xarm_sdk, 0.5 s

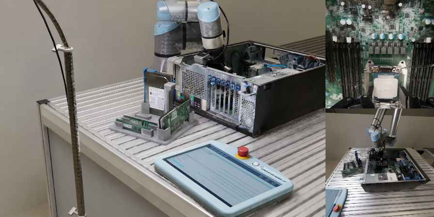R 331 -19 49, 0 26 -97, -100 -1 0, 45. Camera 1391 -1158 567, -72 59 -37, 63 78 0
arm.set_servo_cartesian([331.4, -18.6, 49.2, -180.0, 14.9, -89.5])
arm.set_gripper_position(444)

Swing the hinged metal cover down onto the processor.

arm.set_servo_cartesian([332.0, -19.1, 77.4, -180.1, 15.0, -89.5])
arm.set_gripper_position(97)
